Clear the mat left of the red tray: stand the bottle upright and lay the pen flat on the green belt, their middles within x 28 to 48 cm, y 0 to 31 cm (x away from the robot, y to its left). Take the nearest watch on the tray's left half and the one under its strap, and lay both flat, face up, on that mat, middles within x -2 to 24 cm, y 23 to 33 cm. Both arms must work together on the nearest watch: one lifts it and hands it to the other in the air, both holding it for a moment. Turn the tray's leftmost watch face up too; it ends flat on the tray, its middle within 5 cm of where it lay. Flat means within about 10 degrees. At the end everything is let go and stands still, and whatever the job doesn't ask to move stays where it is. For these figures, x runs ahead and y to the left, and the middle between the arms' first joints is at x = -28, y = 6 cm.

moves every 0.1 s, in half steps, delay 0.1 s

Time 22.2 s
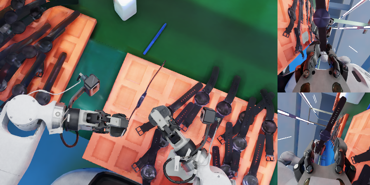C579 R511755288438486577507597523066e539742165 L496751278599509492510401513018e407736210

L501504497
hold
hold
hold
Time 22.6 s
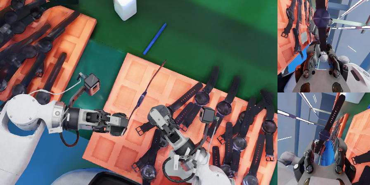C579 R510755289437486577507597523066e538742167 L496751278599508491509401513018e405736211

R484496517
R467494534498500501500
R465492537
R472494534
R485498519
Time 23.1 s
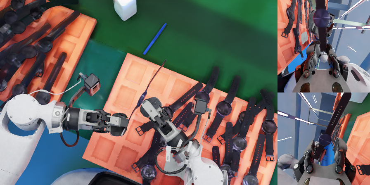C579 R504754295438487577506597522066e536743170 L496751278599508491509401513018e405736211

R494500505
hold
hold
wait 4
R500502500498498501466
